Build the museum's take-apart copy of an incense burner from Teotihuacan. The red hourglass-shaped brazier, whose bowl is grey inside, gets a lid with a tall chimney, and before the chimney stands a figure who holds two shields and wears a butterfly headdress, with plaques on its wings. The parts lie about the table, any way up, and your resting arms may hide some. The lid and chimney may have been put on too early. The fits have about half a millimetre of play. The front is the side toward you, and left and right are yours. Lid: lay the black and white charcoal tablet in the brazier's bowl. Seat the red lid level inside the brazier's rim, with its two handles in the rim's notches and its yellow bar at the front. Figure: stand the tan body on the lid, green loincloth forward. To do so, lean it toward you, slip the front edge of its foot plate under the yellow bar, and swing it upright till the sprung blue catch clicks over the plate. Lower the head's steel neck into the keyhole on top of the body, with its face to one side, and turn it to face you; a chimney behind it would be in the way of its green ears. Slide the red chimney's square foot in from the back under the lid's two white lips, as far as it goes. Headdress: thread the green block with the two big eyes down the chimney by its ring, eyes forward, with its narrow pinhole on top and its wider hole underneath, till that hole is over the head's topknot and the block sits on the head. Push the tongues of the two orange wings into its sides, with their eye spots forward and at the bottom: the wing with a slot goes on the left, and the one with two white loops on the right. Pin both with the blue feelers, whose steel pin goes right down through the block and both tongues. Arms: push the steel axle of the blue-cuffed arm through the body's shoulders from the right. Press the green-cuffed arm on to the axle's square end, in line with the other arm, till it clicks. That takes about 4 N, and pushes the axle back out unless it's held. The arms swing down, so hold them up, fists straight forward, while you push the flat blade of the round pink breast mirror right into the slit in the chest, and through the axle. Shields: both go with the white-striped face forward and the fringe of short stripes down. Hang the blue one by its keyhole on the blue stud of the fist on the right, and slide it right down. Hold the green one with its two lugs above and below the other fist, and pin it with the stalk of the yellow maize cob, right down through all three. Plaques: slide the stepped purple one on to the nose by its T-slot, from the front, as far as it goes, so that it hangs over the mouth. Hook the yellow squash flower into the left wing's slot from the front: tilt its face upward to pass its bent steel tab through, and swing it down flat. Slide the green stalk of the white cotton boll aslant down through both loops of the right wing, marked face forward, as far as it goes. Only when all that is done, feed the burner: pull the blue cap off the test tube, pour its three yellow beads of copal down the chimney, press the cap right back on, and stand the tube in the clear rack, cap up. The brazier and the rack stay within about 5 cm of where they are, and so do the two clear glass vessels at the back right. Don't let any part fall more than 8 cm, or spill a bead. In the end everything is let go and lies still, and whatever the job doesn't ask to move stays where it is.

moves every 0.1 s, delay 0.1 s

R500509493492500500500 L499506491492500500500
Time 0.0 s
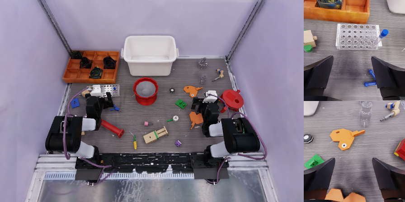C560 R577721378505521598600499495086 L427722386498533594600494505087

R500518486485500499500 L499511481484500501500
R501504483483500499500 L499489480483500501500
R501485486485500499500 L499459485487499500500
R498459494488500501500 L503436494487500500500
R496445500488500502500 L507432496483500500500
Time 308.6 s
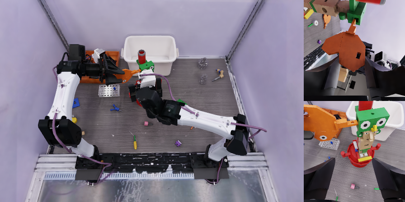C560 R491662363476521595597499525086 L468649369592531523528405515050

hold
hold
hold
hold
hold
L501500501
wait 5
L503499500
L504499501
L504499501
L502500501
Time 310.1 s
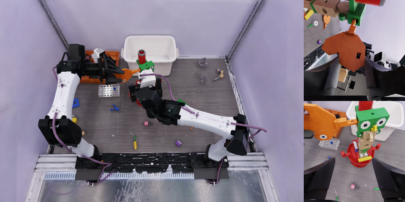C560 R491662363476521595597499525086 L468649370592531523528405515050

L502500500
L502501500
L503501500
L504501501
L505501501
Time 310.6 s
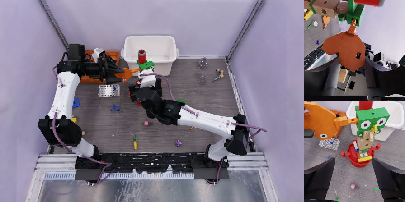C560 R491662363476521595597499525086 L468649370592530523527405516050

L504502501
L502503501
L501503501
L501504500
L501504500
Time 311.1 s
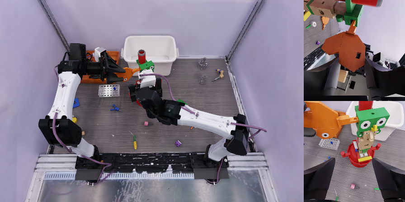C560 R491662363476521595597499525086 L469648370593530523527405515050

L500504500
L500504500
L500504500
L500504500
L500504500
L499503500
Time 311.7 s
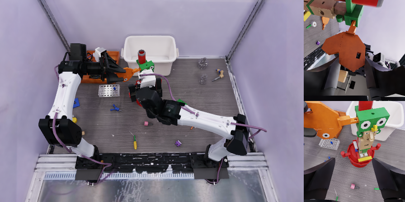C560 R491662363476521595597499525086 L470649370593530523527405515050

hold
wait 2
L502500500
L504501501
L506501502
L507501503
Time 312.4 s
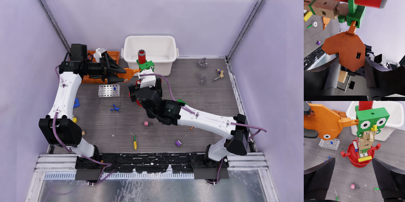C560 R491662363476521595597499525086 L470650371592531523528405516050

L507500504
L508500504500499499490
L508500504
L508499504
L507499504
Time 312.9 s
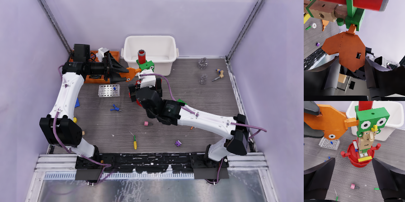C560 R491662363476521595597499525086 L473650372593530523527405515050

L507499504
L508499505
L508499505
L508500506
L508500506
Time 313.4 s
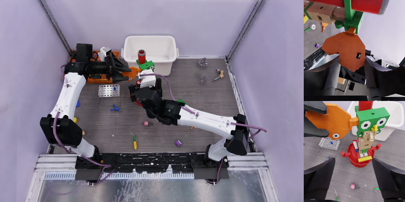C560 R491662363476521595597499525086 L475650373592531524528405516050

L508500506
L509501507
L509501507
L509501508
L507501507
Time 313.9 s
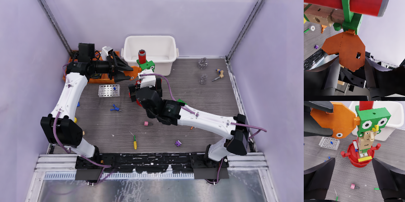C560 R491662363476521595597499525086 L478649374592531525528405516050

L505501506
L503500505
L503500504
L503500503
L502500503
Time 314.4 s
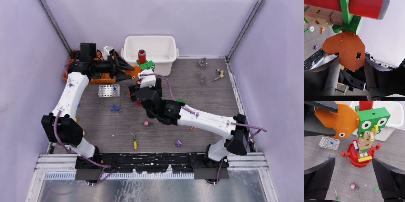C560 R491662363476521595597499525086 L479650375592530524527405516050

L501500502
hold
hold
hold
hold
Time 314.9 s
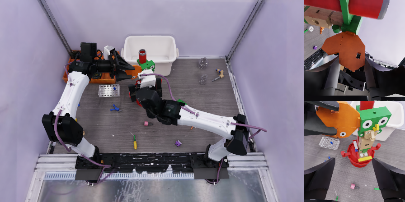C560 R491662363476521595597499525086 L479650375592530524527405516050

hold
hold
R507504504498497494500 L500500500500500501517
R514508508495495489500 L500500500500500501517
R531508518492495485500 L500501500500500501515
R547504527491496482500 L498499499
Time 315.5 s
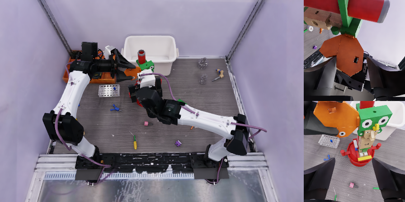C560 R493664364474526593596494528086 L480650376593530522527405517066

R562498531489497482500 L490497493
R570492527489497483500 L483496489500500500500
R575488517488496486500 L476494483499501500500
R577488509487495487500 L470490477498502499500
R577491499485495488500 L473478475497501498500
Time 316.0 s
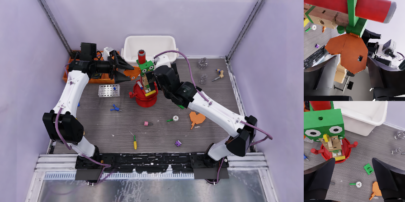C560 R519661378484542589595482526086 L475652375591533523529406520066

R576492492484494489500 L480470475495500496500
R575495482483494491500 L502460466498502496489
R574496474483493493500 L520455457501505497489
R570495462483493496500 L530440465520503499492
R565493454483493499500 L534427478537499501500
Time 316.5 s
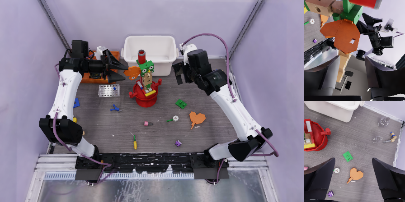C560 R551657378490559580594479526086 L476641367592533521529406518056

R556491445484491502500 L533446494538492508500
R548491439485489505500 L532470505533486514500
R542489441490487508500 L533511496516488521500
R537487444494486510500 L531542487505490527500
R545490458499492511500 L520560475500493533500
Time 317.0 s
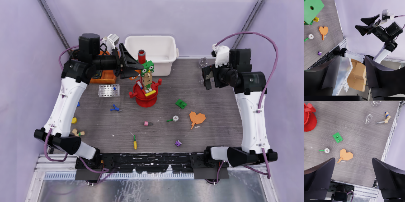C560 R577651361487568573596488527086 L493633360587537533544411486056

R551494471502498511500 L509570467499495537500
R544499481502502509500 L499573467503496540500
R532501488502503508500 L493573469507497542500
R510501495501497506500 L508564480513501537500
R497500498501495505500 L525557492518504530500
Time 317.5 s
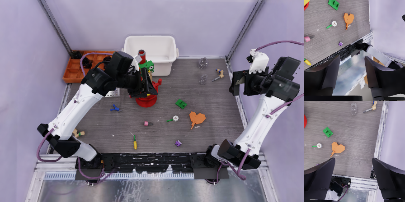C560 R598650352491566575599496515086 L501656344564570532576439480056

R492499499502494503500 L541555511519503523500
R491499499502495503500 L552560526519501520500
R492499498501496503500 L557560532520499515500
R493499498501496503500 L559555530521499512500
R494500498501497502500 L559550522522500508500
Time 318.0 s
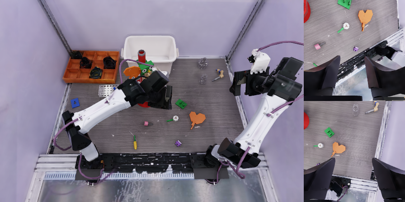C560 R597650353488565575598498518086 L521679344548578539586466463056

R496500498 L559549517523500507500
R498500499 L558550510523500506500
R499500498 L556552505523500506500
R499501498 L552555499523499505500
L549555495523499505500
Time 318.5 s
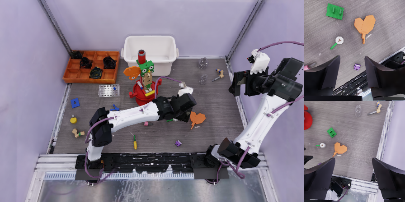C560 R596650353485564575598499520086 L544702342543574553586486450056

L542557489519501504500
L536559484515504505500
R501503501 L523544501510500503500
R501503501 L512530519508497502500
R501503501 L505509526506494499500
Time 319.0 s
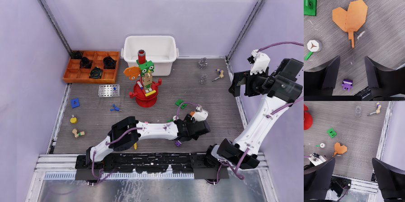C560 R596649352486563576598498520086 L556725333540571558582500442056

R501503501 L504493525506494496500
R501503501 L503487520505494495500
R501502501 L502489515505496496500
L501491513504496497500
L501491512504496497500
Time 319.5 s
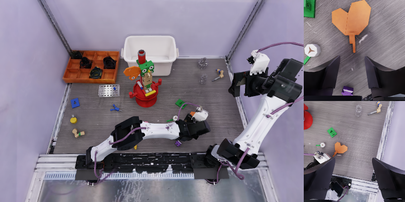C560 R596650352485564576598499520086 L557728336540569560583502444056

L500492511503496497500
R502500501 L500493509502497498500
R502500501 L500495506
L500496502
L501497499
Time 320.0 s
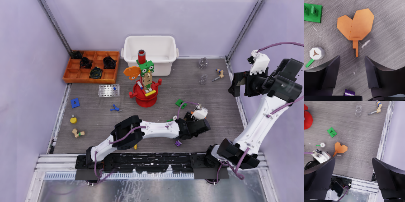C560 R596650352485564575598499520086 L557726340539567564585502447056

L501498498
L500498498
L500499498
L500499498
L500499498
L500499498
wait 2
L505506499501500500482
L510514499503501501483
L512519504504500501488
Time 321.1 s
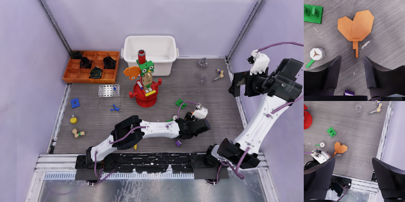C560 R596650352485564575598499520086 L558725340539566564585501447039

L511526509504499502500
L507531509503500504500
L503527508503500504500
L503520509503500503500
L504516509502500502500
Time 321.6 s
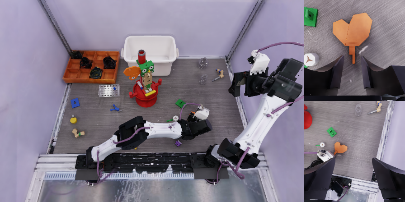C560 R596650352485564575598499520086 L561730341539565566585502447039

L505517509502500502500
L503519509502501503500
L501521510502500504500
L501522511501500504500
L501520509501500503500
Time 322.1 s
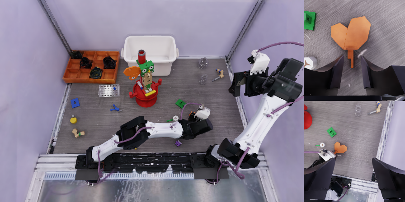C560 R596650352486564575598499520086 L563731343540564566585502447039

L499518507501501504500
L498517504501501504500
L498517503501501504500
L498516503501501503500
L498517503501501503500
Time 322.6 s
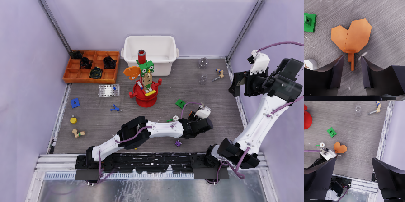C560 R596650352486564575598499520086 L563731344539563567585502447039

L498515502500501503500
L497512502
L497507501
L498502501
hold
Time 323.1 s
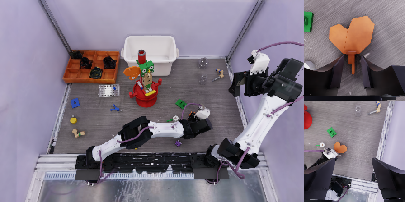C560 R596650352486564575598499520086 L563735345538564567585505447039

hold
hold
L499501498500500500461
L500501498500500500461
L499501498500500500476
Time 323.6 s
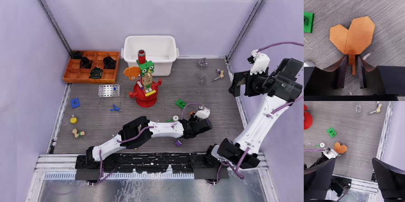C560 R596650352486564575598499520086 L563735345538564567585505447014

L499501498500500500487
L499501498500500500487
L499501498500500501487
L499501498
L498501499
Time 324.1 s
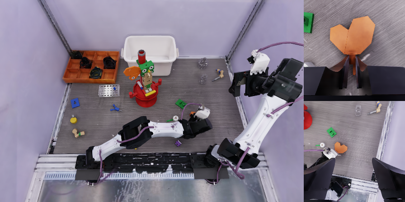C560 R596650352486564575598499520086 L563735346539563567585504447014

L498494500
L498486500
L498475499
L498464500
L498458500
L501453501
L505455501501500496490
L507457501501500494490
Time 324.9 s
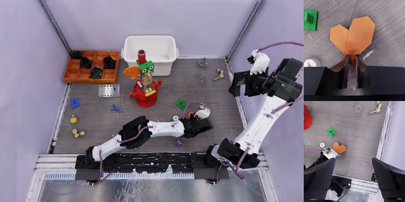C560 R596650352486564575598499520086 L560733345534567566584510447014

L508459502501500493490
L509461502501500492490
L510460502502500492490
L511460502502500491490
L511462502502500491490
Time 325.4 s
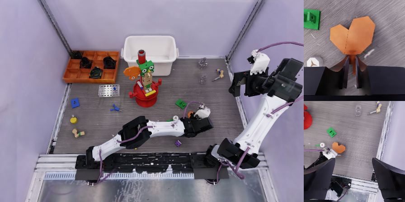C560 R596650352486564575598499520086 L560730345534567566584510447014

L508472502501500493490
L504488501501500497490
L501504500
L499513499
L498514500
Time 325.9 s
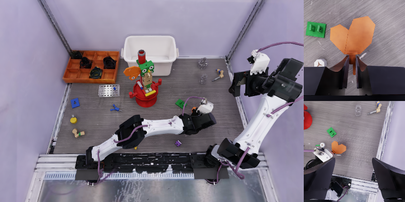C560 R596650352486564575598499520086 L563720346539563567585504447014

L498513500
L498513500
L498513499
L498513499
L498513500
L498511500
L498508500
L499503500
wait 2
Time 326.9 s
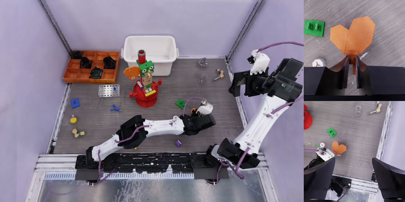C560 R596650352486564575598499520086 L563723346538564567585505447014

L511487502494505488490
L522473504489510476490
L514448513486514464490
L503412527486515454490
L485383533490514449490
L477369532495514447490
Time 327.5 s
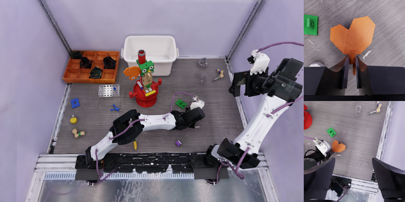C560 R596650352486564575598499520086 L557721352556564552579477443014

L474384517500515453490
L475406502502517460490
L477425490504519467490
L476434483505519471490
L472434481508519472490
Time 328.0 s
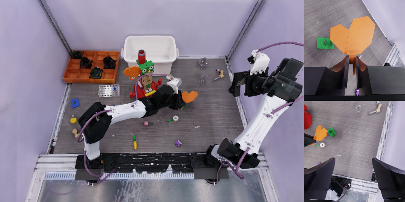C560 R596650352486564575598499520086 L543697360580540545560450438014

L468430482510517472490
R494493515506498503500 L465431478513517473490
R488485530513496505500 L464434474514518474490
R470482544519491511500 L462437465517521475490
R452483552522484516500 L459439458520523475490
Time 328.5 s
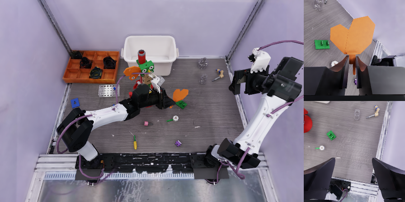C560 R596647356485559579598498520086 L527685356592518535539442428014

R434489546520478521500 L449446448521524476490
R424486539520475522500 L440453440522524477490
R416484526518472523500 L436463450510516480490
R412483515517470523500 L437471463498509483490
R412485500514469523500 L453472483495504487490
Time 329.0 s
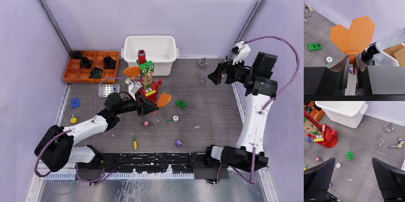C560 R568647373448534578585514551086 L502674342597491522513446417014

R413488490511468523500 L466473495496501490490
R416490476508466522500 L484478496499502494490
R419492466507465521500 L493486493500504496490
R426496454505464518500 L498489490502504497490
R431499445503464517500 L499490491502504498490
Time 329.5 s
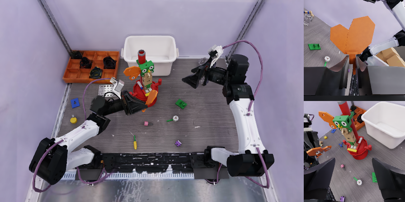C560 R535648367415511551552527581086 L494669343596485525511440421014

R442504441501466513500 L499491492503503498490
R451510440499468511500 L499492493503503499490
R467513451498476507500 L499492494503503499490
R478515462497483504500 L499494495502502499490
R489510477498491502500 L499496498
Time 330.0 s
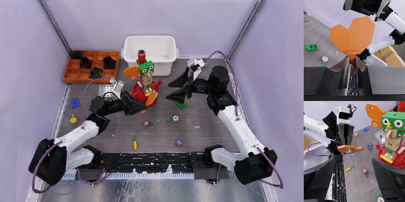C560 R516652349401499517516533593086 L494668341596484521508441420014

R495506486498495501500 L499497500
R498505492498497500500
R499507494
R499507495
R499507495
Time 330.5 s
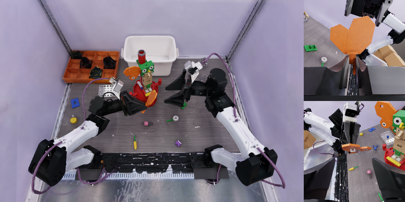C560 R515651347401498513512533594086 L494667341596483521507441419014

R499507495
R500506496
R500503497
hold
hold
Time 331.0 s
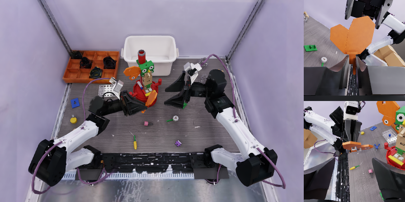C560 R514653346401499512511534593086 L494667341596483521507441419014

hold
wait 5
R490500500501500500490
R481499500502499500490
R481498501502500500492
R482498508502502500500
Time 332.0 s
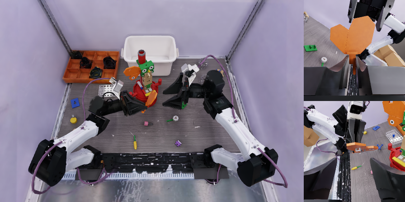C560 R510653342400499507506535593076 L494667341596483521507441419014

R485496514503505500500
R484493513504505501500
R486490512505504501500
R488487513506504502500
R490485514506504502500
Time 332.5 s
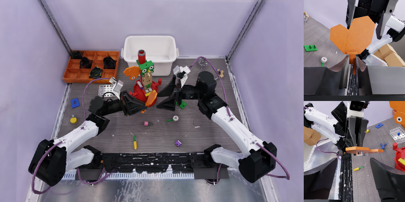C560 R505656343400502507507538592076 L494667341596483521507441419014

R489484513507504503500
R489483512507504503500
R489483511507504503500
R492483512507504503500
R495482512507504503500
